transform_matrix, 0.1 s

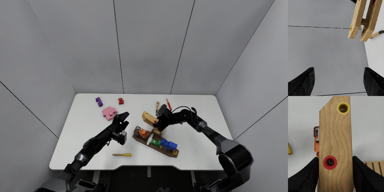R 335 -33 199, 25 61 -75, 87 -48 -10, 39. L 314 136 270, 77 -62 -19, -19 6 -98, 62. Camera -101 59 970, 63 -2 -77, 0 -100 2
right matrix: 0.418 0.873 0.253 0.335 0.627 -0.478 0.615 -0.033 0.657 -0.098 -0.747 0.199; gripper: 0.039
left matrix: -0.616 -0.187 0.765 0.314 -0.785 0.064 -0.616 0.136 0.067 -0.980 -0.186 0.270; gripper: 0.062

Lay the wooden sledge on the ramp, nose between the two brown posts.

right matrix: 0.296 0.932 0.210 0.316 0.641 -0.357 0.680 -0.013 0.709 -0.066 -0.703 0.206; gripper: 0.000
left matrix: -0.750 -0.087 0.656 0.313 -0.659 0.183 -0.729 0.112 -0.057 -0.979 -0.195 0.258
